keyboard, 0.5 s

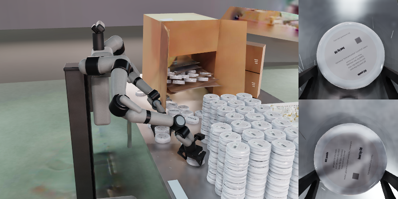R 222 851 1433, 23 93 29, 77 1 -63, 84. L 79 856 1732, 3 79 -62, -100 1 -4, 89. Camera 876, 0 34 94, 100 0 0

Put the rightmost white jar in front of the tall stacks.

R> r4 s1 e1 z6 L> d1 x41
